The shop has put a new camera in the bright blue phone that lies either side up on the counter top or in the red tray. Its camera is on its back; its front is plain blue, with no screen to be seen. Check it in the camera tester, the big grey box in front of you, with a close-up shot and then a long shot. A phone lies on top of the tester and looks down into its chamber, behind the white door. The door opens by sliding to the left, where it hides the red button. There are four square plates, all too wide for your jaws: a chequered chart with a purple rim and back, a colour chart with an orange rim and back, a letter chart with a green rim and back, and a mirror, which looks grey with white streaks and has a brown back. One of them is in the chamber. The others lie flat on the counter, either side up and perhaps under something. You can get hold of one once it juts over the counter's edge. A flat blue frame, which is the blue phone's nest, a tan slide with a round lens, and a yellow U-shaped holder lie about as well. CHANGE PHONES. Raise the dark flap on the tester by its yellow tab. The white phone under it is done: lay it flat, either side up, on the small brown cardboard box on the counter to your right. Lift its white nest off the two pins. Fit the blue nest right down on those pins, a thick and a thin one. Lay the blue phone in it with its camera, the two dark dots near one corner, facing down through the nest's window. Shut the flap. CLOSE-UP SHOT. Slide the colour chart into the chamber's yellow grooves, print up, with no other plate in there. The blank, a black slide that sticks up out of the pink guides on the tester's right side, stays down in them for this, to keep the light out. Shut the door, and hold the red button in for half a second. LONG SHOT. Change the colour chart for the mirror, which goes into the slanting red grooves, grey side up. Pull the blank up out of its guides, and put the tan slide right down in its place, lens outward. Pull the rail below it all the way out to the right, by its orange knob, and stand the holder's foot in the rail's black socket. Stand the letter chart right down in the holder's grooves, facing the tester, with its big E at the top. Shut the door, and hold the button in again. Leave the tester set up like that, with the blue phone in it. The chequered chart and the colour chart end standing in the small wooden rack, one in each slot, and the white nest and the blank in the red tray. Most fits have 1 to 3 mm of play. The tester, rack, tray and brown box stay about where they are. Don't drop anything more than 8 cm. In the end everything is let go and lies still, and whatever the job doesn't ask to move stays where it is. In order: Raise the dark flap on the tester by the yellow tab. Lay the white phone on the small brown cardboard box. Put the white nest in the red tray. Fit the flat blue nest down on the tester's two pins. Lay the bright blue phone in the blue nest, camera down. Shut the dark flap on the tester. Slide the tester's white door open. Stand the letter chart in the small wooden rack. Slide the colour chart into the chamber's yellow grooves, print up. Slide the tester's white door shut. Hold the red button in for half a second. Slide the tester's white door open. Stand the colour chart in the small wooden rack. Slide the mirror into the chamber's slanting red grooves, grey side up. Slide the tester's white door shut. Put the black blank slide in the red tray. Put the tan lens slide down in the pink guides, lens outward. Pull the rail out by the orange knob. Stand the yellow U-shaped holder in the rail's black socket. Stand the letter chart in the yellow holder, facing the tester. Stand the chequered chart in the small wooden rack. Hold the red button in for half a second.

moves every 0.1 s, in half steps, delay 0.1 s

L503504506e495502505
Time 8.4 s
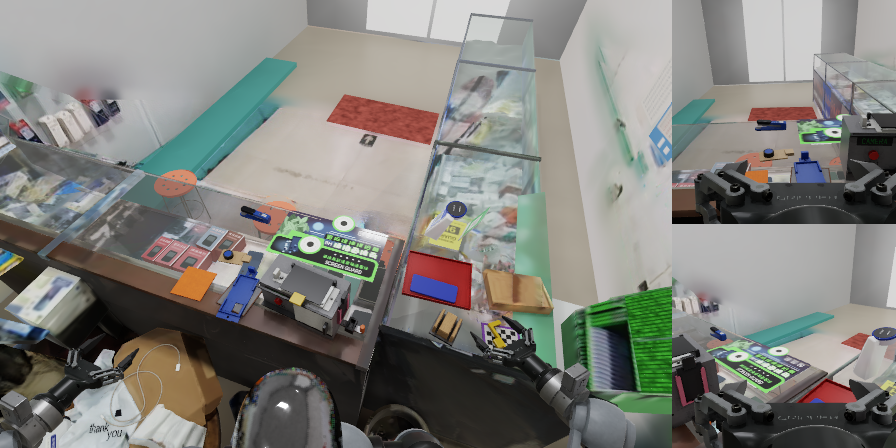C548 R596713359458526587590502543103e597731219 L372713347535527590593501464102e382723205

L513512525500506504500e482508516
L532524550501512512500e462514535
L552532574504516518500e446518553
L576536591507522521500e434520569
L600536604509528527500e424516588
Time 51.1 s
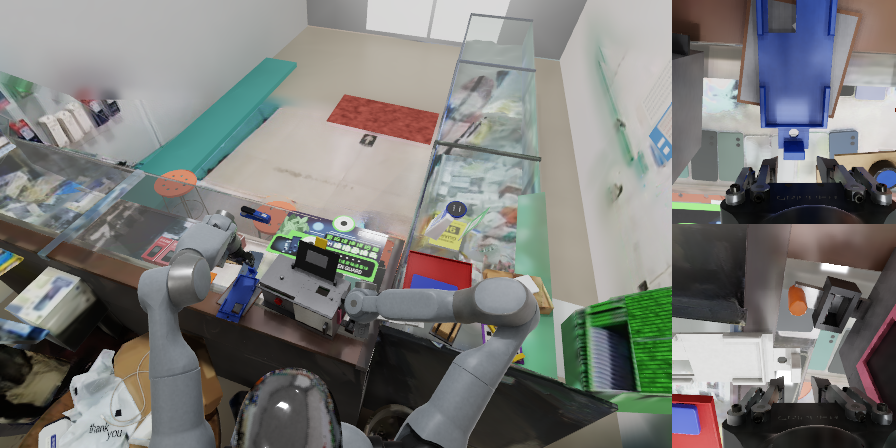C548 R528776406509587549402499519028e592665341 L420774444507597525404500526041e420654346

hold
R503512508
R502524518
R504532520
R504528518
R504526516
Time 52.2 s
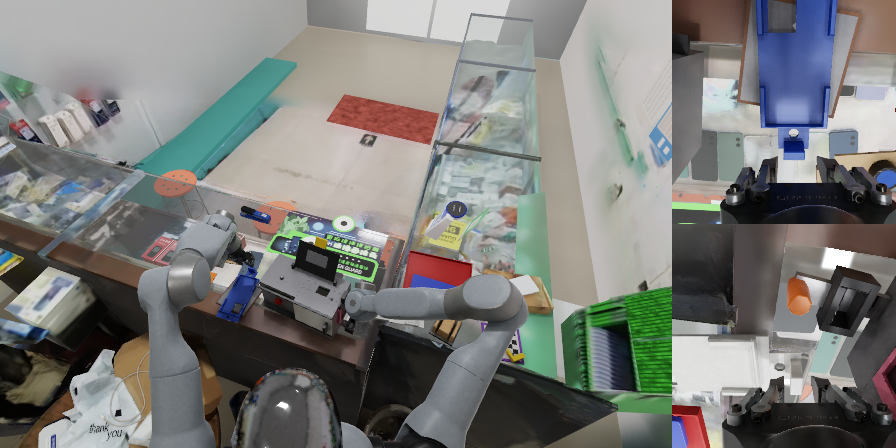C548 R529786412509587549402500519017e589670346 L420774444507597525404500526041e420654346

R500500502500500500483
R500500502500500500489
R500500502500500500489
R500500502500500500489
R500488502
R500474500
R500460502
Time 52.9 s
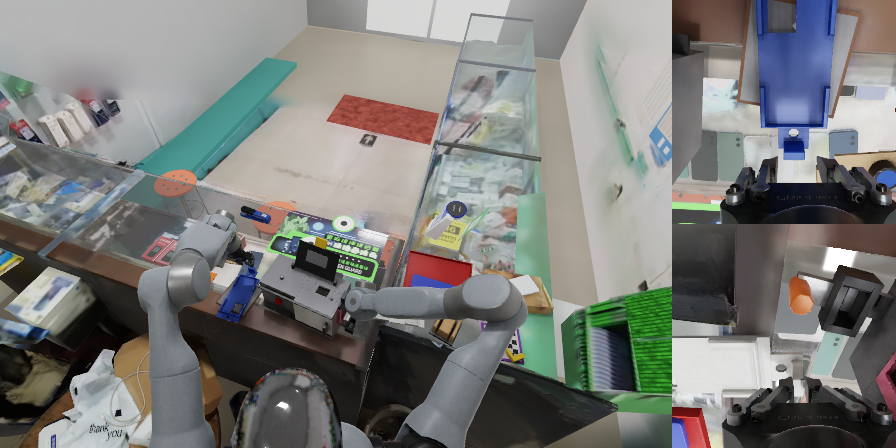C548 R530784412509587548402500519012e589669345 L420774444507597525404500526041e420654346

R498456502
R498470502
R498486502
hold
hold
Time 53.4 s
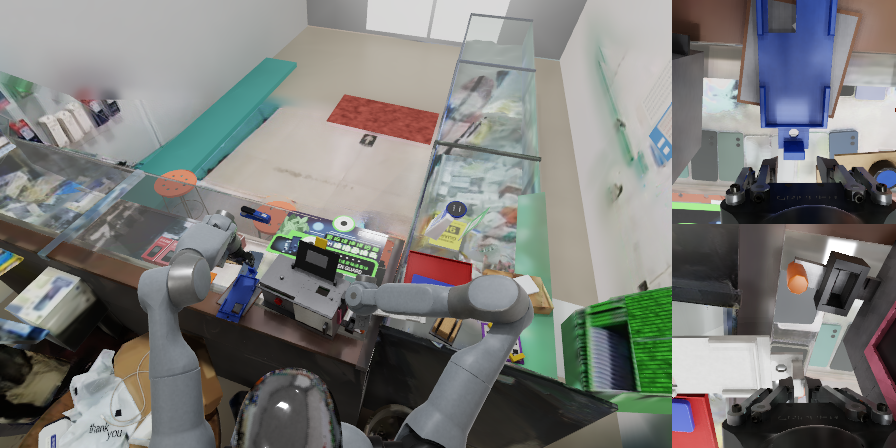C548 R529779412509587549402500519012e590667343 L420774444507597525404500526041e420654346

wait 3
R506498513e502500500
R522494550502500500490e502502500
R551486599504504501490e504506500
R583480631504506500490e506508499
R609474644504508500490e506510499
R624470636502510500490e506510501
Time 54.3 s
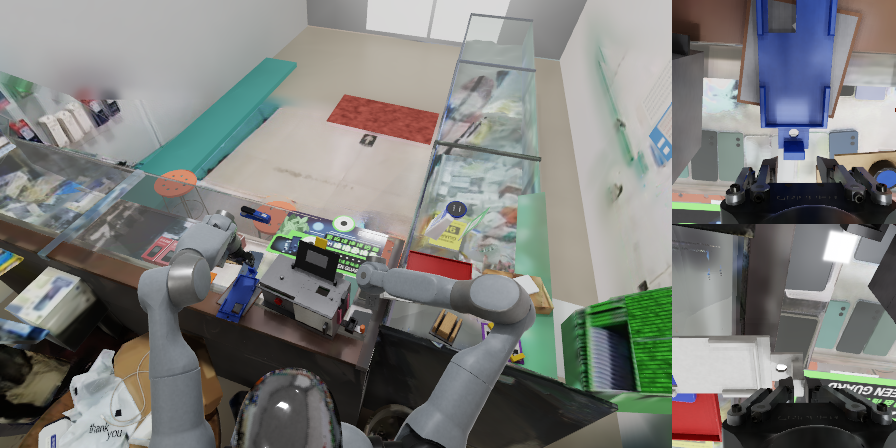C548 R542775434508586550402499519012e591667343 L420774444507597525404500526041e420654346

R627470615502512500490e506510501
R612472587502510500490e504508501
R575484551500506498490e502506500
R537494522e500504502
R509502507
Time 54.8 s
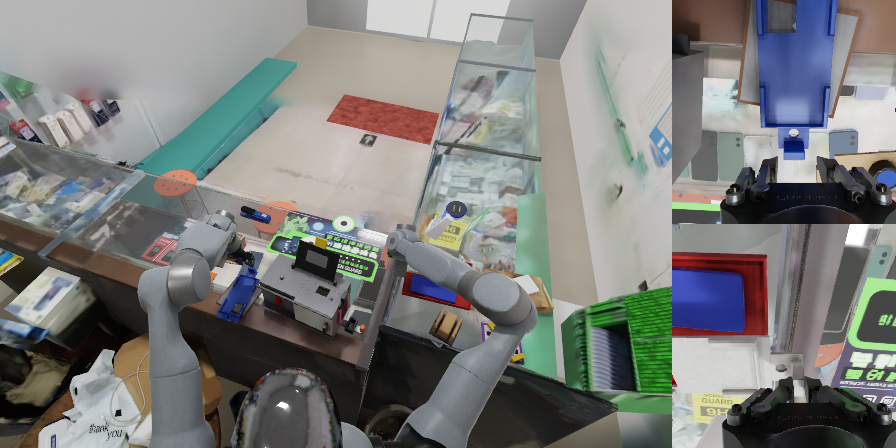C548 R563770452512586549403500524012e592669343 L420774444507597525404500526041e420654346

hold
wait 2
R520512512500502500490e499508504
R563536535500504500490e498524512
R603556548498506498490e495536521
R599552536498508496490e494532517
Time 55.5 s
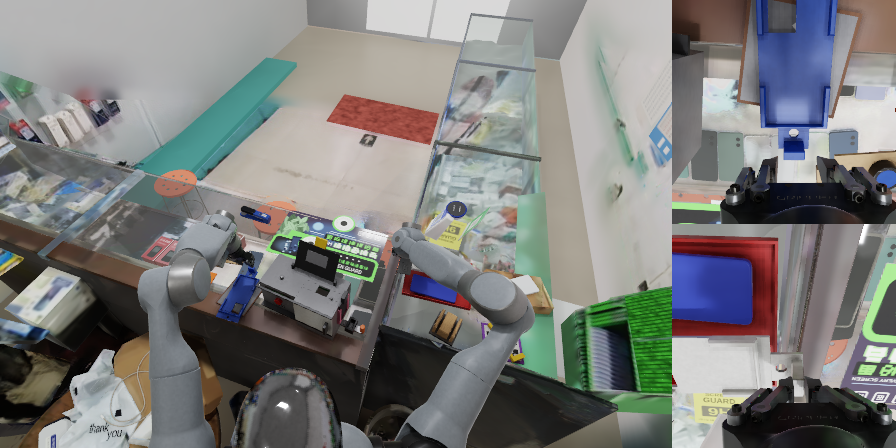C548 R572776457512587548403499525012e592671344 L420774444507597525404500526041e420654346

R553524518500506498490e497516508
R511504507
hold
hold
hold
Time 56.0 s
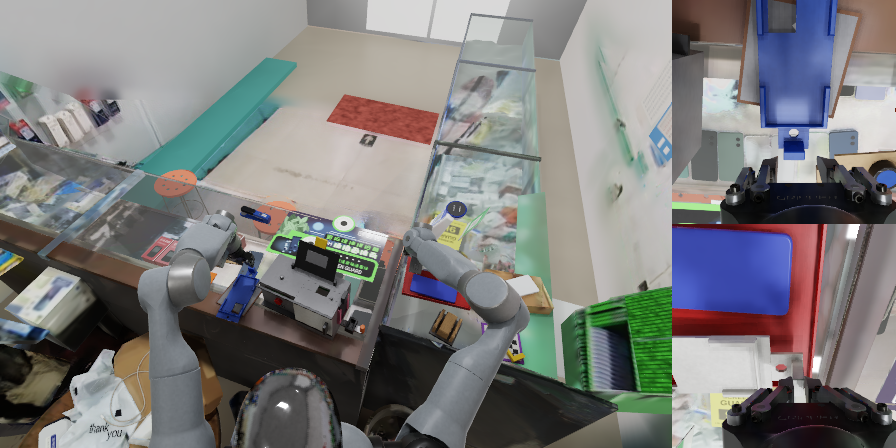C548 R579779459514587548404500528012e591675346 L420774444507597525404500526041e420654346

hold
R500510500
R500520500
R502522500
R502518500
R502512502
R502510500
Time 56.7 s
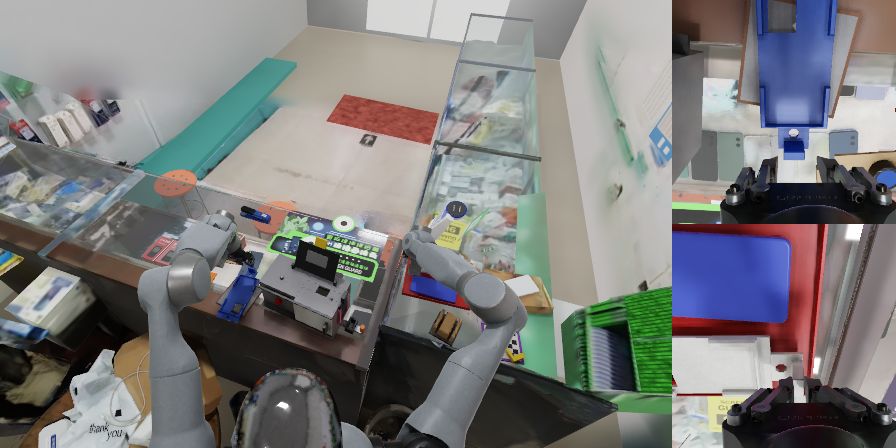C548 R578783459513587548404500527012e591677347 L420774444507597525404500526041e420654346

R502510502
R502512500
R502512500
R504510500
R502506502
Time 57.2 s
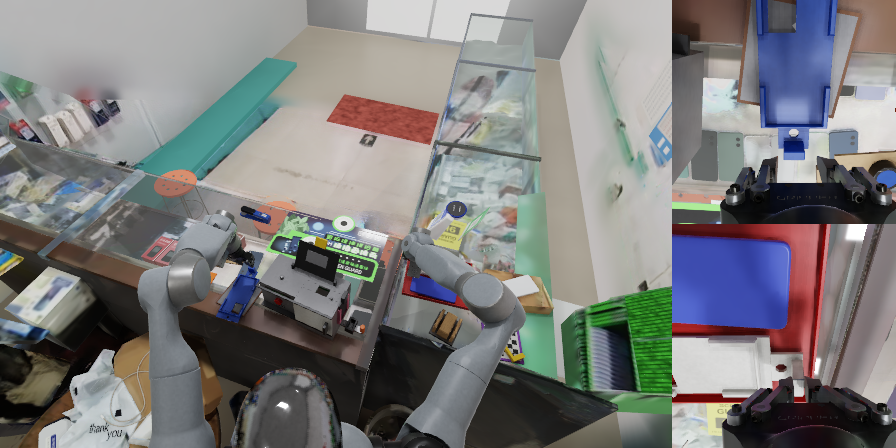C548 R578785459513587548404500527012e591678348 L420774444507597525404500526041e420654346

R504502501
hold
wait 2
R502500500500500498515
R502500500500500498515
R500500500500500500512
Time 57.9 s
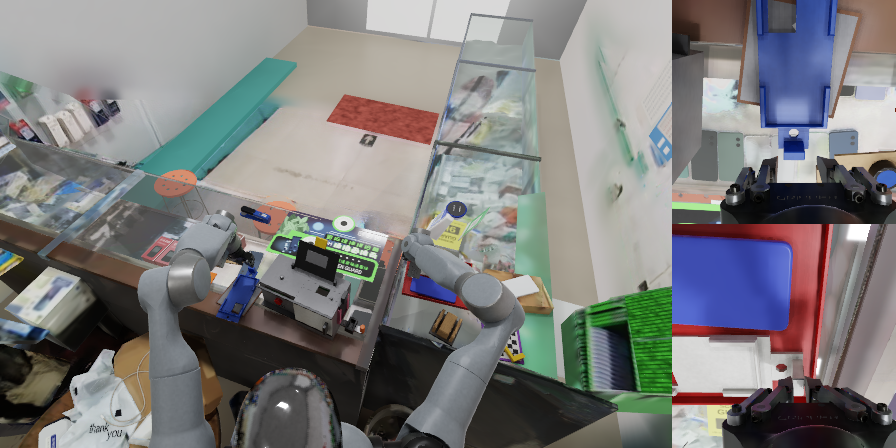C548 R579785459514587548404501527022e591678348 L420774444507597525404500526041e420654346

hold
hold
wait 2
R499488494
R496476486
R492464481
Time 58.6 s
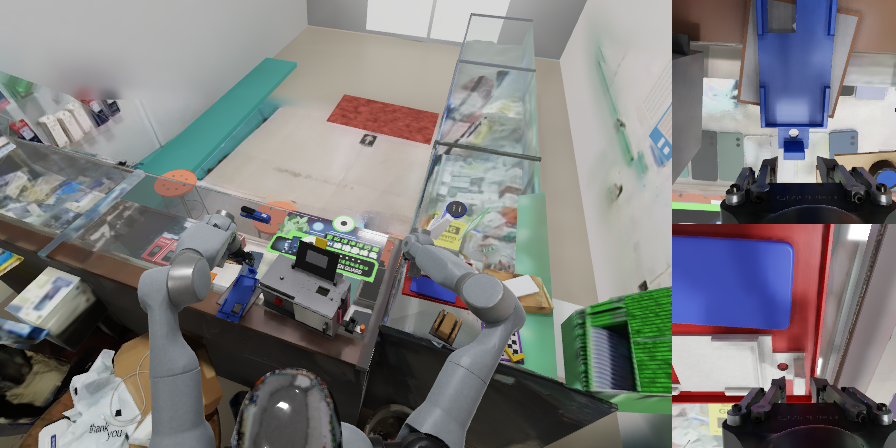C548 R579783459514587548404501528025e592677347 L420774444507597525404500526041e420654346

R487460475
R489464477
R490470481
R493486489
R495496495
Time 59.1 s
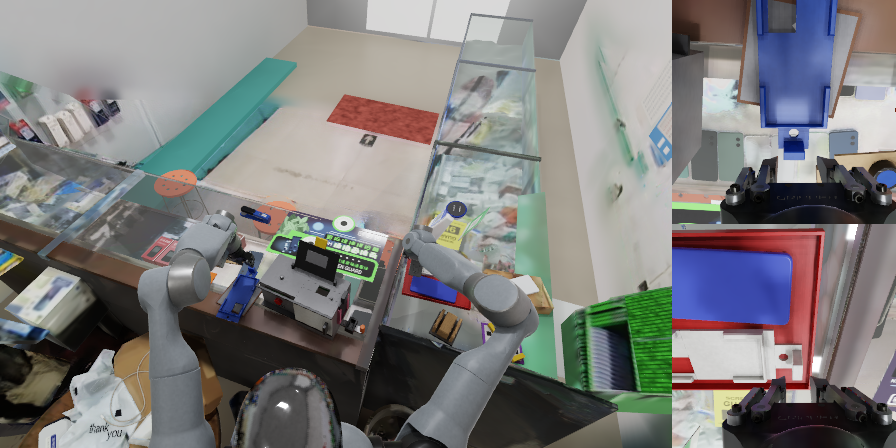C548 R578775455514587548404500528025e594672343 L420774444507597525404500526041e420654346

R498502496
R498502496
R496502497
R496502497
hold
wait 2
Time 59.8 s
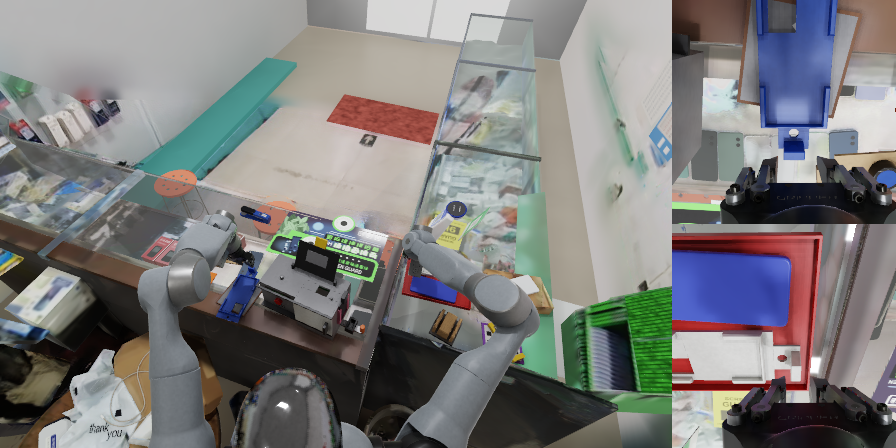C548 R577776454514587548404500527025e594672343 L420774444507597525404500526041e420654346

hold
L502500502e502502502
L507500505500502500500e502506504
L507500507e503508506
L505500505e502506504
L504500503
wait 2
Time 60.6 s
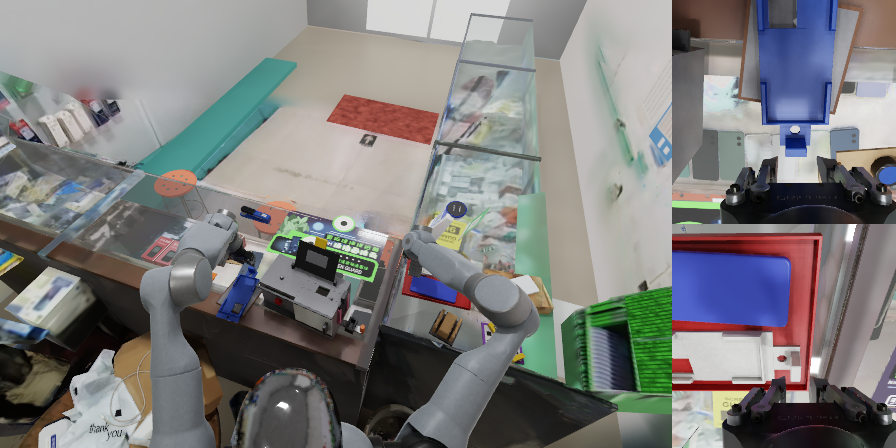C548 R577776454514587548404500527025e594672343 L421774445507597525404500527041e421655347

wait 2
L502516504
L503532508
L503536508
L501530508
L501524510e479522509
L501524510e477524509
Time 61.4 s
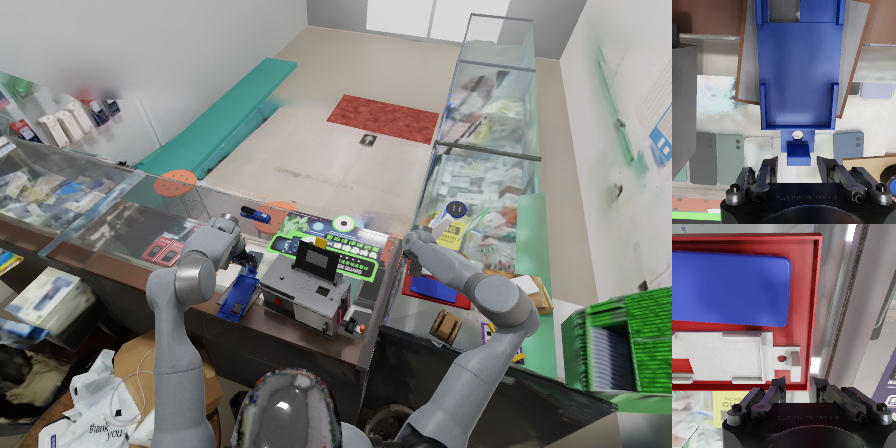C548 R577776454514587548404500527025e594672343 L422782447506597525404499528041e420660350

L501524508
L499522508
L497512504500500502460
L497502504500500502460
L499498504500500500470
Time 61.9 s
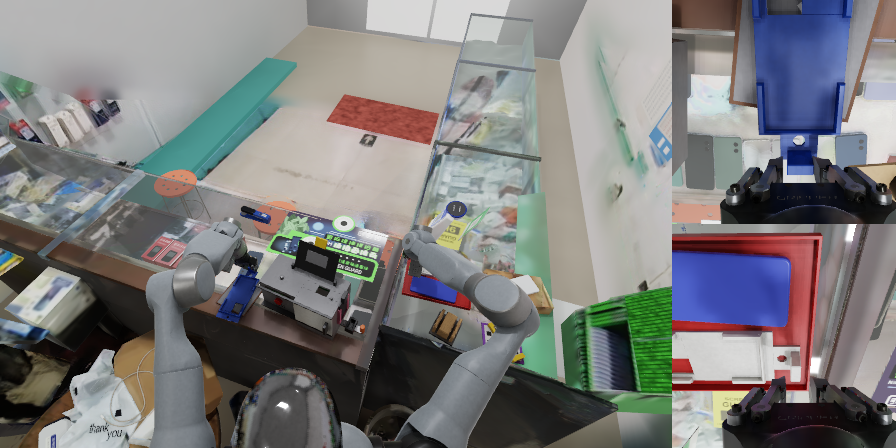C548 R577776454514587548404500527025e594672343 L422786448506597525404499527026e418664351

L498500502500500500475e490502499
L496500500500500500475
L496498500502500500475
L496486500
L498472500
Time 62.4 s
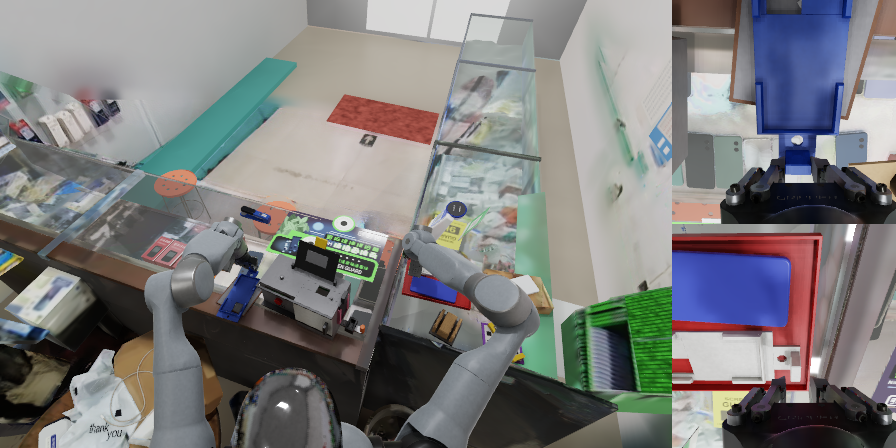C548 R577776454514587548404500527025e594672343 L423786448507597525404500528026e417663351

L496462502
L496458500
L496474500
L498490500
hold
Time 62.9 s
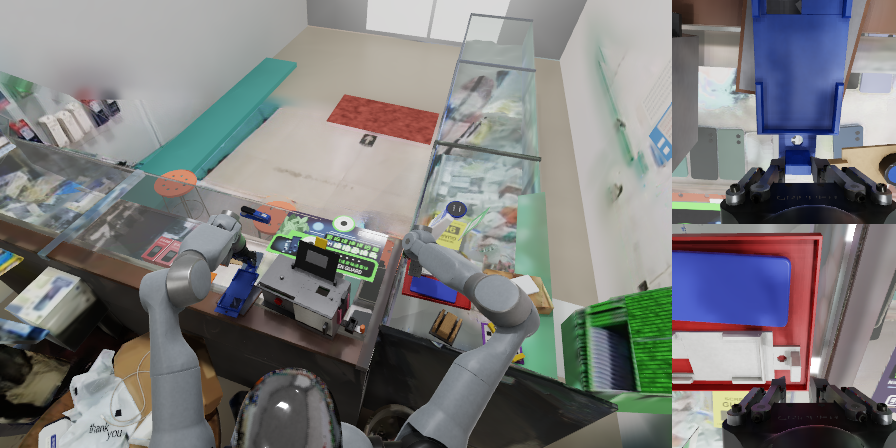C548 R577776454514587548404500527025e594672343 L423778448507596525404500528026e417660349

hold
hold
hold
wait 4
L500490514504498500490e500498498
L500460548518492500490e499490494
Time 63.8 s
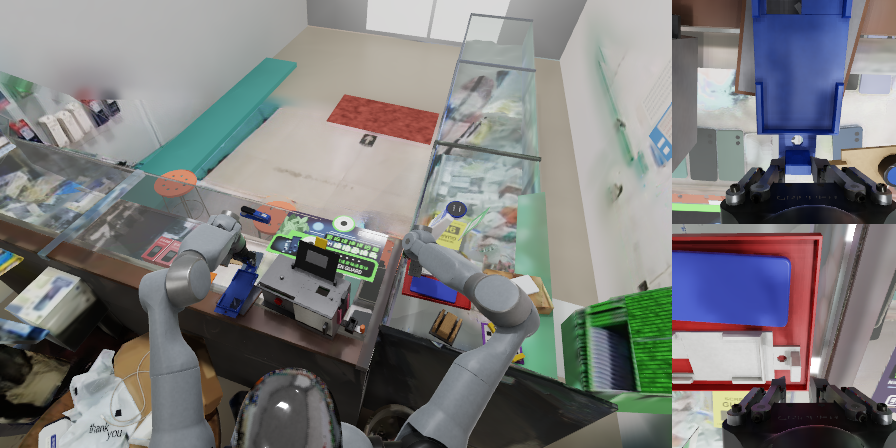C548 R577776454514587548404500527025e594672343 L422778448506596526404499527026e417658348

L498416595534484502490e501478488
L493374620547478502490e500470482
L483350625552470500490e500466480
L473342606550464498490e501464478
L464354579542462497490e501468480
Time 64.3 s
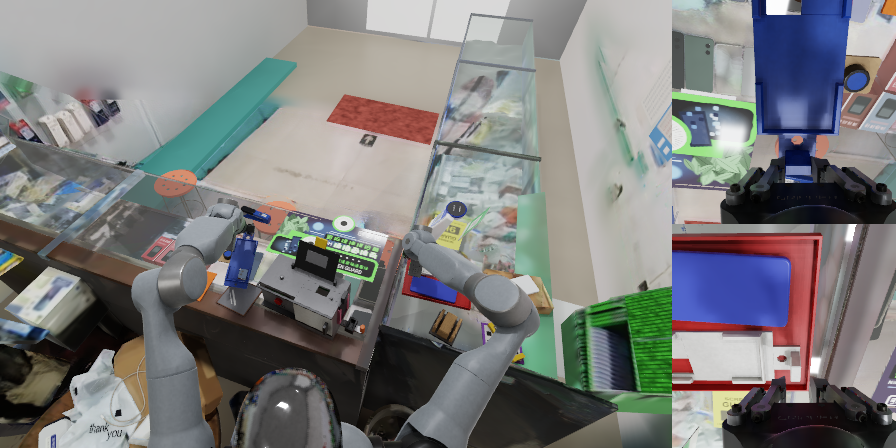C548 R577776454514587548404500527025e594672343 L418749475495579561400492501026e417653345

L468380550532468496490e500476484
L479424527518480496490e501484490
L493468511508492497490e501494496
L499490504
L500496502
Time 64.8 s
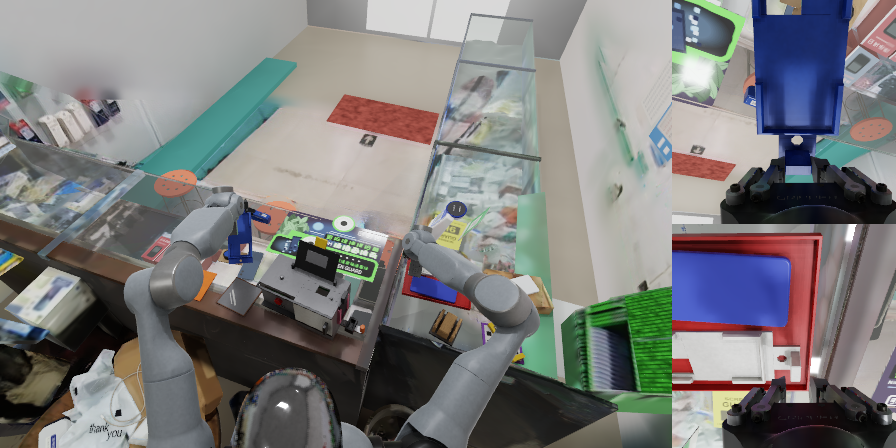C548 R577776454514587548404500527025e594672343 L413733482486570570401496485026e417649343

L500496502
L500494502
L500494502
L500496502
hold
L498494498500498500490e500498498
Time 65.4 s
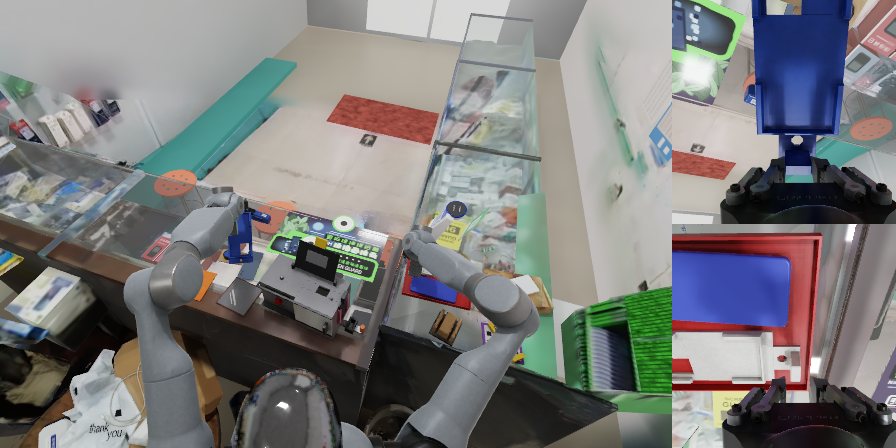C548 R577776454514587548404500527025e594672343 L413732482486570570401496484026e416648342

L493482493503490496490e493490491
L490466481506478487490e481478480
L485458464508470481490e472470467
L487458443505464479490e465464460
L492462420499460476490e460462453
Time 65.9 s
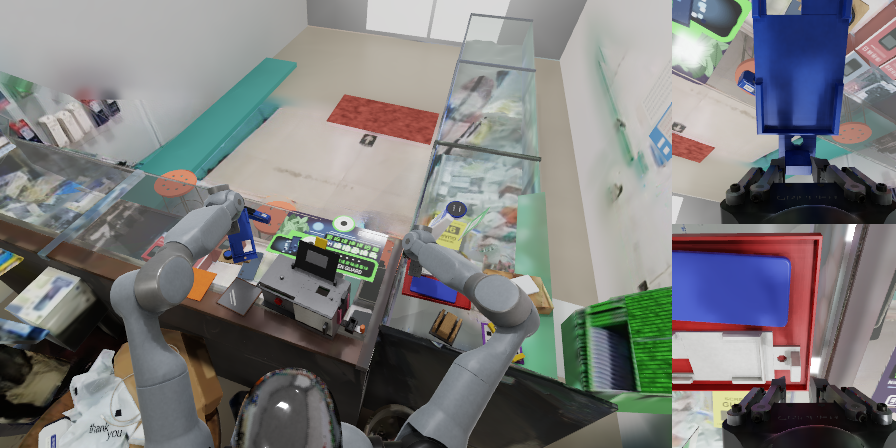C548 R577776454514587548404500527025e594672343 L408724475478568570408508463026e412643336

L507470398495458472490e459462449
L516476383490460471490e459464445
L530488369485464474490e461468446
L534492369481468476490e464476450
L541496380479478480490e470482457
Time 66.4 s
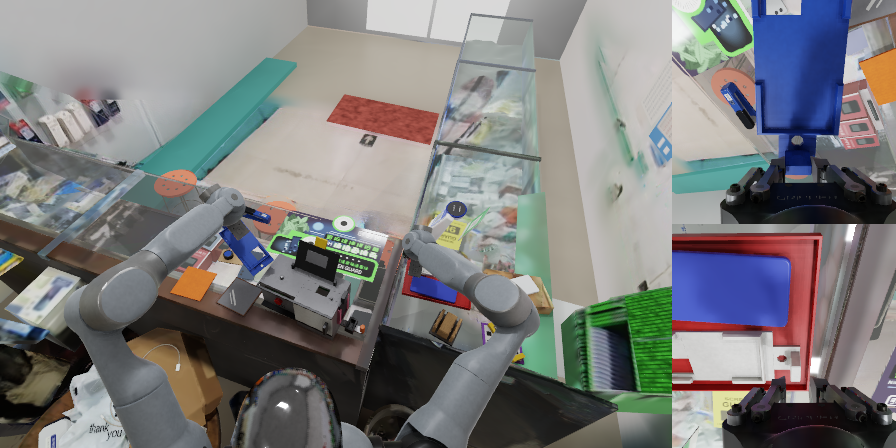C548 R577776454514587548404500527025e594672343 L412719445472581552432521430026e403635324

L535496405484484486490e476486467
L525498440491492491490e485492480
L513500474496498497490e493498491
L503500494
hold
